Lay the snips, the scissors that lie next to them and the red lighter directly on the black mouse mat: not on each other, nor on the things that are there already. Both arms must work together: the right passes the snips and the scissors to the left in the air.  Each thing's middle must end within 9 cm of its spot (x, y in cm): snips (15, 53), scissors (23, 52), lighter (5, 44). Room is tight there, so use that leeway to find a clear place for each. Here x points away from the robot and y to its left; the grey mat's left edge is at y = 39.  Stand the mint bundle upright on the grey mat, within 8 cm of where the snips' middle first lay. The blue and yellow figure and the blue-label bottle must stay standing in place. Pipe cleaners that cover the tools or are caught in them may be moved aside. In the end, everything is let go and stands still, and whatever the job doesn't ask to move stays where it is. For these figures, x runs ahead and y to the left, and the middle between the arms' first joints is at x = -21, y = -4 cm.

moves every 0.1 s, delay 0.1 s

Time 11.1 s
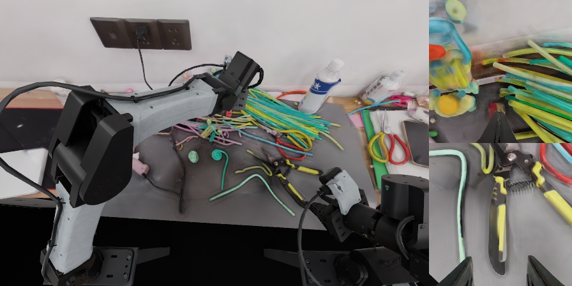C563 R563619278463579549580500560042 L514618360512572569598501481000

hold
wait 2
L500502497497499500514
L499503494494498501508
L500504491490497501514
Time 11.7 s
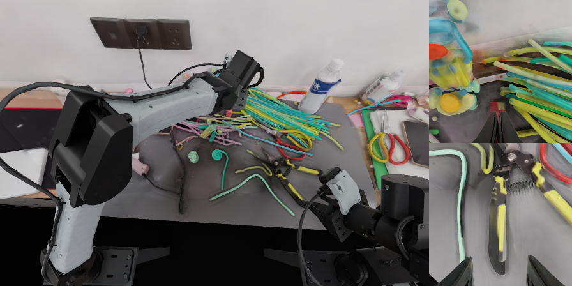C563 R563619278463579549580500560042 L513617359510574567598503482009

L501507488487496501509
L504513487485496500517
L506523486483496500511
L506532487484497500510
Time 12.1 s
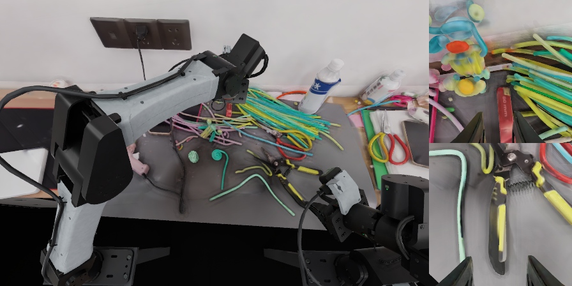C563 R563619278463579549580500560042 L512611355505581558599503487028

L506533489487497500505
L506530492490499500500
L506527495493499500500
L505527495494500500500
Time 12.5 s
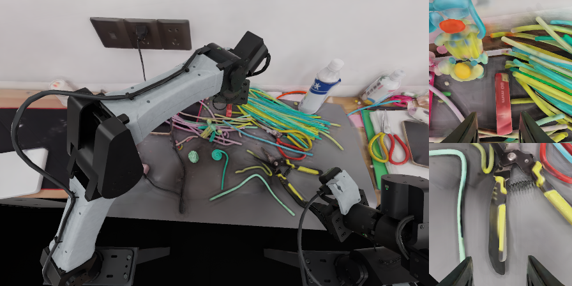C563 R563619278463579549580500560042 L512613354505585552599501489033

L504528495494500501500
L503528495494501501500
L503528495495501502500
L502524495495501502500
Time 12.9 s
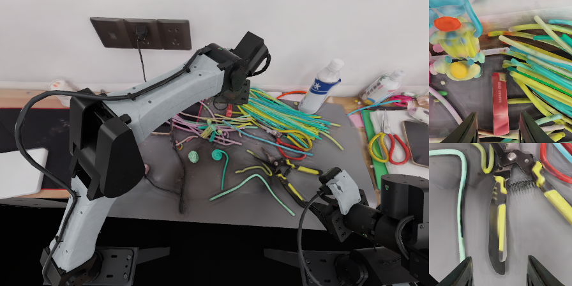C563 R563619278463579549580500560042 L513615353505586550599501489033

L501516496497500501500
L500509498
L499504499
L499503499
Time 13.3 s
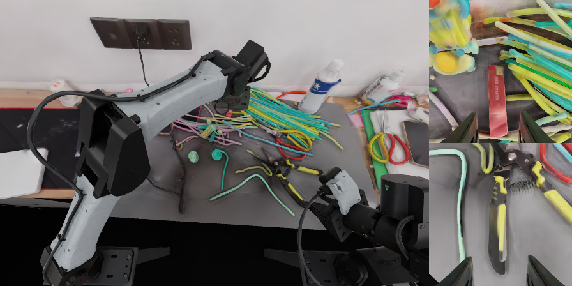C563 R563619278463579549580500560042 L513619352505588548599501489033

hold
hold
hold
hold
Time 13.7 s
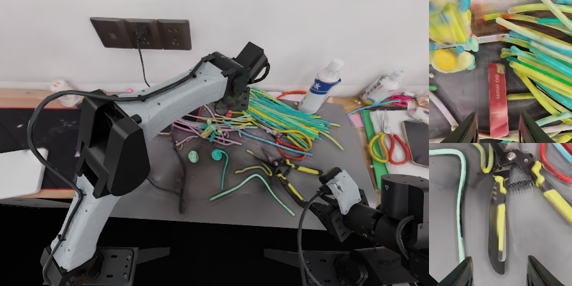C563 R563619278463579549580500560042 L513620352504588548599501489033

L500498501
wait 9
L500505503
L500513505499498500500
L500521507499497500500
L499528508498496501500
L499525509499497501500
L499518509
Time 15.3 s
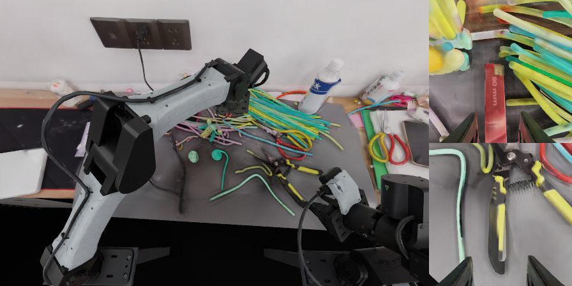C563 R563619278463579549580500560042 L514628353503589546600502491033

L499512510
L499510509
L498509507
L497507506
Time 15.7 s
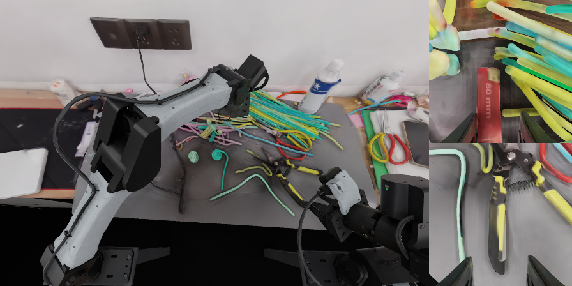C563 R563619278463579549580500560042 L515631354503588547600501491033

L497504505
L497501506
L497501506
L497501506
L497501505
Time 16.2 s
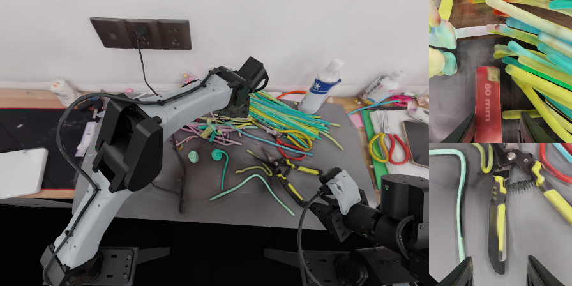C563 R563619278463579549580500560042 L515631354503588547600501491033

L496501504
L497500504
L498500503
hold
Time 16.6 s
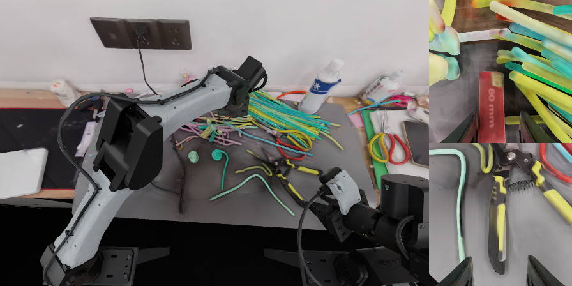C563 R563619278464579549580500560042 L514632356503588547600501492033

hold
hold
L498500499500500500466
L496500499500500500466
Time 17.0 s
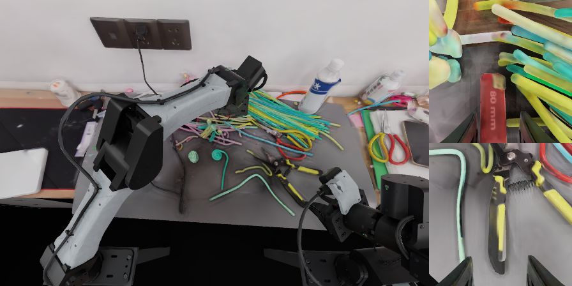C563 R563619278464579549580500560042 L514632356503588547600501492017

L496501499499500500483
L495501497499500501483
L497500497499500500483
L497501496
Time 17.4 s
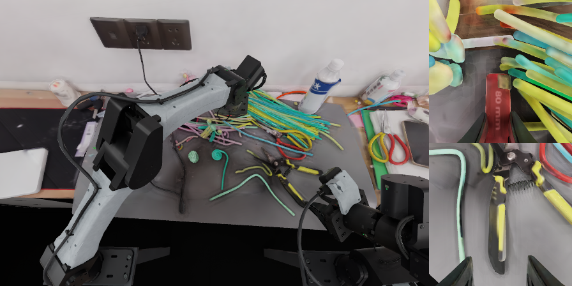C563 R563619278464579549580500560042 L514632357503588548600501492017

L497494496
L497488496
L498481496
L499474496501500500490
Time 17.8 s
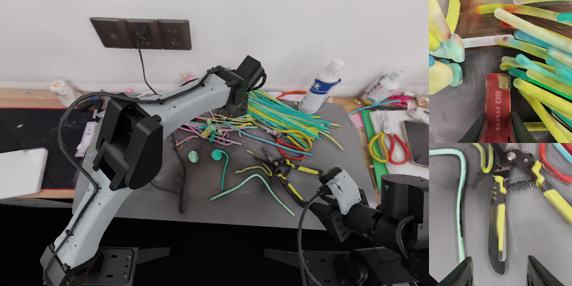C563 R563619278464579549580500560042 L513632356502589546600502492017

L501464495506500498490
L502453494510500497490
L502447492511500497490
L503447493511500497490
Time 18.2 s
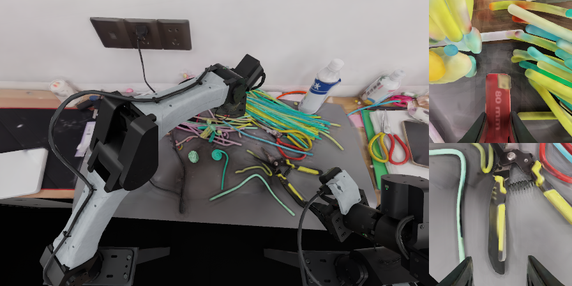C563 R563619278464579549580500560042 L511626355500587550600503494017

L505460493508501497490
L505474492505501498490
L504483493503501499490
L504483494
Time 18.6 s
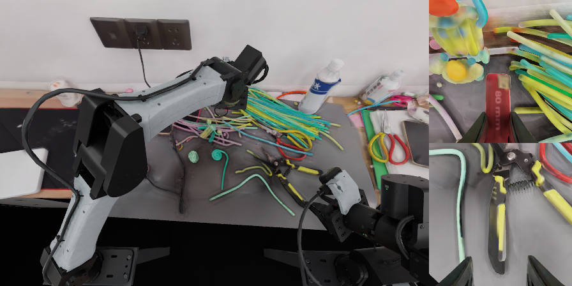C563 R563619278464579549580500560042 L511621355501584554600503494017

L505482494502501498490
L505482494502501498490
L505483495502501498490
L502487496
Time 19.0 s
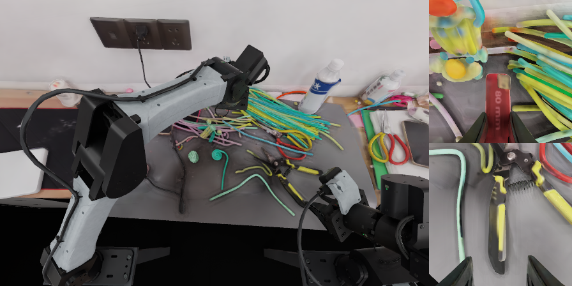C563 R563619278464579549580500560042 L513618354502583555600502493017

L500494498
hold
L499504500
L499504500
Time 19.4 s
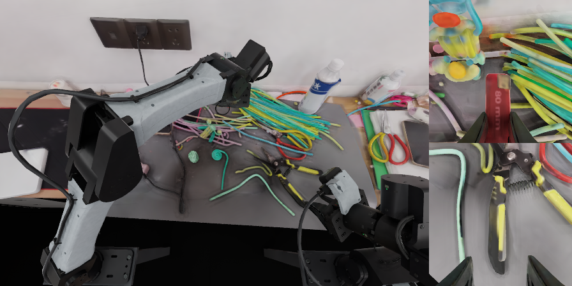C563 R563619278464579549580500560042 L513615354503583556600501493017

L499504500
L499504500
L499504500
L499503500
L499503500
L499503500
L500503500
L500503500
L500503500
L500503500
L500503500
L500503500
L500503500
R498508501 L490502496
R496516503 L481502492501499500490
R493526503 L466496484503498499490
R493533502 L456479482507498497490
R496531500 L441470480509496496490
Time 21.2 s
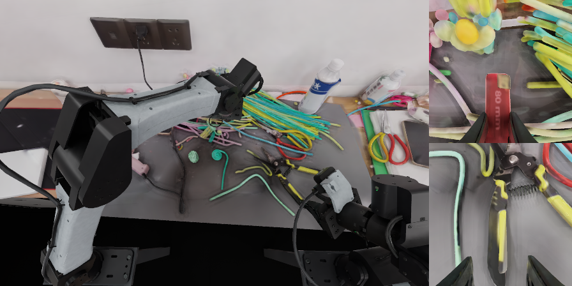C563 R561624280462578550579499562042 L504623346501584554600503494017

R499528499497501499500 L431472479510496497490
R499523499 L426480475508496499490
R499520499 L426485473507497501490
R499515498 L428487472508498501490
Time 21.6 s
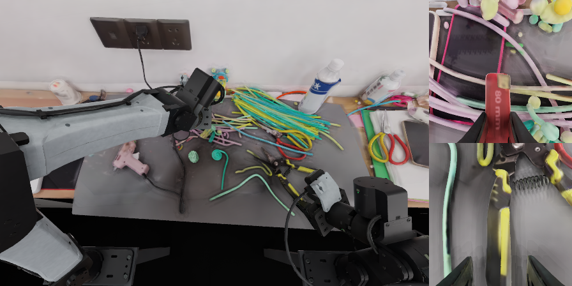C563 R560631281463578550579499561042 L480619336499580560600500501017

R500510497 L428487472508498500490
R499506497 L429488472508498501490
R499505498 L431489472507499501490
R499504498 L433491471507500500490
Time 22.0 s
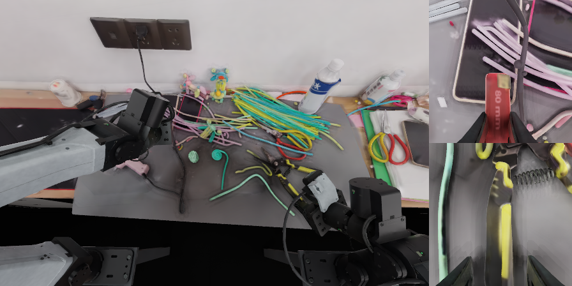C563 R560633280463579549580500561042 L454617324494575566600501508017

R500505498 L434492471506501500490
R500503499 L436494471506502500490
L439495471506504500490
L440500472506505501490
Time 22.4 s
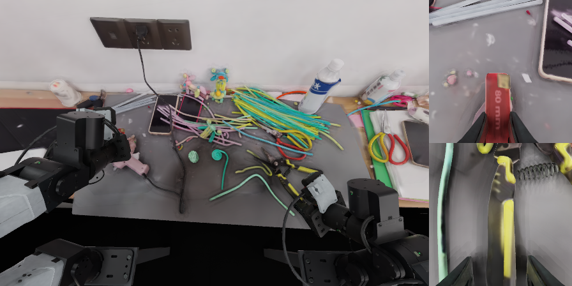C563 R560634280463579549580500561042 L427616312487571569598500519017

L443503474506507501490
L446514478505510501490
L450519484506512501490
L462522489505515501490
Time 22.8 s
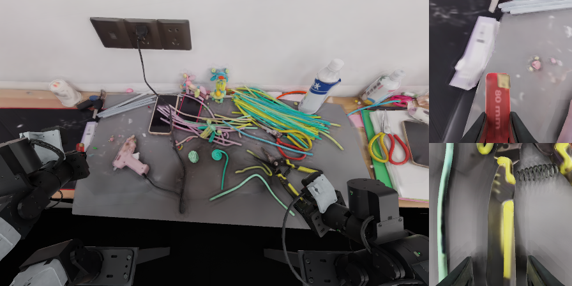C563 R560634280463579549579500561042 L401620302479567571596499529017

L472524493504516500490
L485518498504516500490
L491510501505514501490
L500501504505512501490
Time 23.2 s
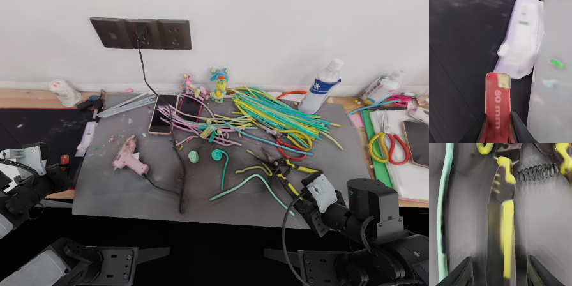C563 R560634280463579549579500561042 L390629298484567572597498524017

L504497505505510501490
L505494506505508501490
L504494505504506501490
L504495505504505501490
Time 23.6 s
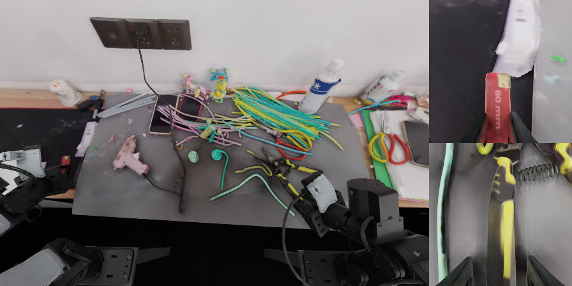C563 R560634280463579549579500561042 L390629299487567574598498519017

L503495504504504501490
L503496503503503500490
L502499501
hold
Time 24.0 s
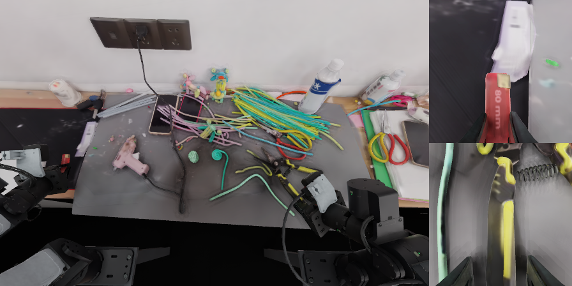C563 R560634280463579549579500561042 L391628300489564576599498516017

hold
hold
hold
hold
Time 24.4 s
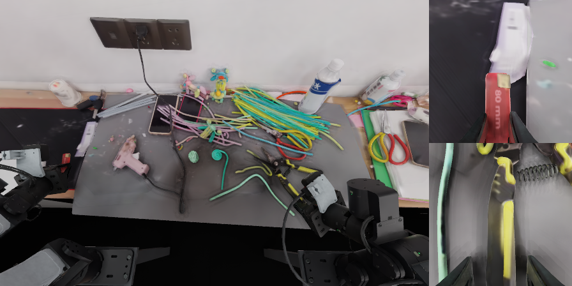C563 R560634280463579549579500561042 L391628300490564576599498515017

R500500500500500500460 L500509500
R500500500500500500460 L501518501500498500490
R500500499500500500480 L503525499498497498490
R500500499500500500480 L504527497497497497490
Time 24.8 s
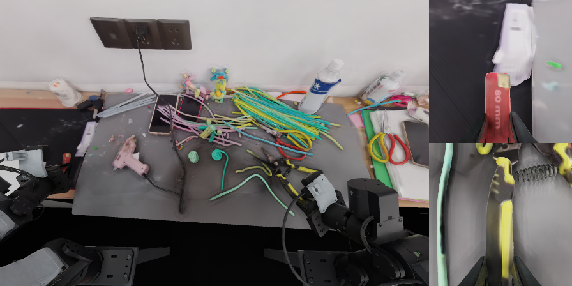C563 R560634280463579549579499561021 L391632300488562578599499516017

R500494500500500500480 L502522498497497498490
R500487500 L502519498497497498490
R500479501 L502512499498498498490
R499473503 L501507499498498498490
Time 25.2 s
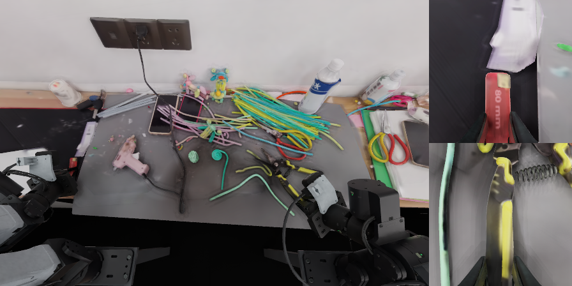C563 R561633278464581547579500561021 L391637300488563577599499517017

R498461506503500501490 L501504499
R498450509505500502490 L502504499
R497449512507500502490 L502504499
R497455512507500502490 L502504499
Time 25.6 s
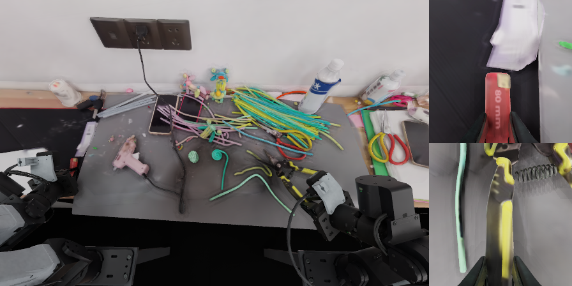C563 R561624278464582545579501561021 L391637300488563577598498517017

R498469509505500502490 L502503499
R498479508504500502490 L502503499
R498485506503500501490 L502503499
R498486506503500501490 L502503499
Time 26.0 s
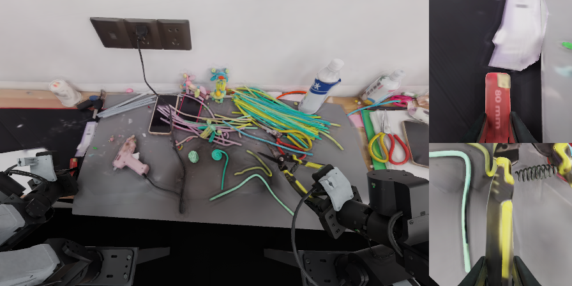C563 R561620278464581546579501561021 L390638300487563576598498519017

R499485506503500501490 L502503499
R499485506503500501490 L502502499
R499488505503500501490 L503502499
R499493503 L502502499
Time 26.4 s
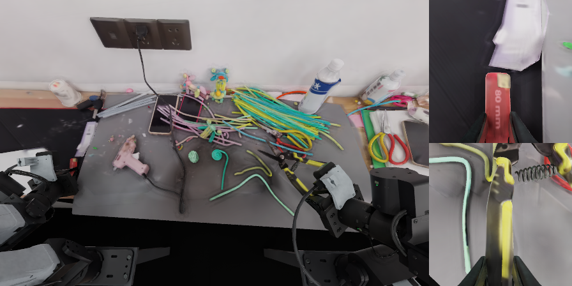C563 R560617280463580548579500561021 L390638300487563576598498519017

R499497501 L502502499
R500498501 L502502499
L503502499
L502502499
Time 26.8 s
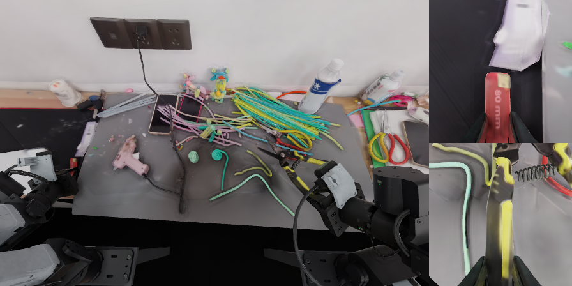C563 R560616280463580548579500561021 L390638300486563576598498519017

L502502499
R491496504500497501490 L502500499
R483493508500495500490 L502499499
R469486516501491500490 L502498500
R461483521500489500490 L502498501
R450482527500487500490 L502498501500501500514
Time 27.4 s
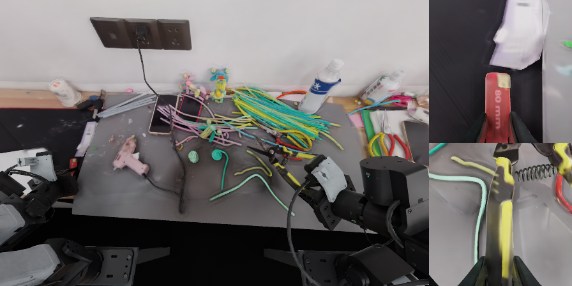C563 R550612284456579543571500571021 L390638300486564576598498519017

R443484530500485499490 L502498500500501500509
R437489532500482499490 L502492501500501500507
R436495533500481499490 L506486501501502498500
R434497531501479500490 L506475503502503499500
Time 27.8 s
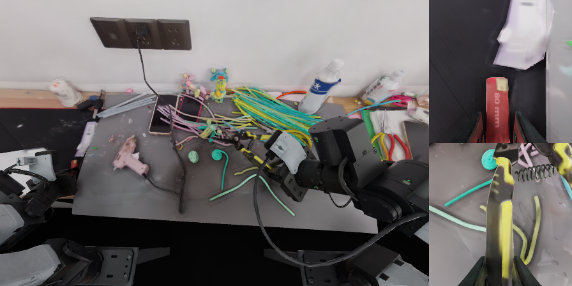C563 R530609296450580532556501583021 L391637299485566574598499521026

R432499528501477501490 L506465506504504500500
R439499523502478501490 L510450512507507502500
R445498520502480501490 L513437517509510504500
R459497513502484501490 L529433526510519504500
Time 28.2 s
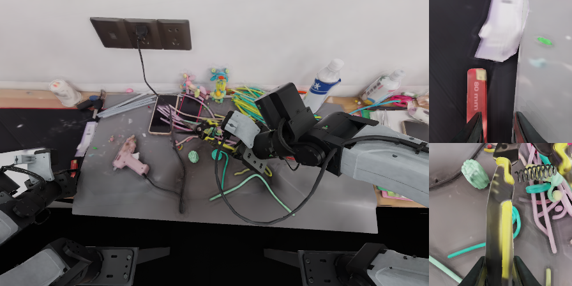C563 R509609307445581521538501593021 L397629297493569572599494515026

R469498507501487501490 L544436531509527504500
R483500499500491501490 L559445532507534504506
R490501496500494501490 L565450532506537504506
R495501493500496500490 L569453532506538505506
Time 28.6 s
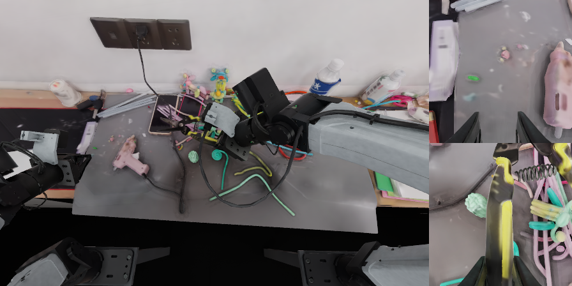C563 R502609310442580517529501596021 L416616306517569571598494482031

R495500494500497500490 L570456532505538504500
R496500494 L571458530505538503500
R496500495 L572458530505538503500
R497501496 L574459529505538503506
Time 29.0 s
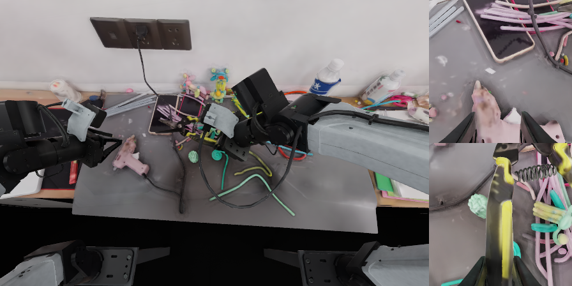C563 R502609309442580516528501596021 L440607314544572555582494443034

R498501497 L575460528506538502506
L576468524507534501500
L578474521507531500500
L570483514506523500500
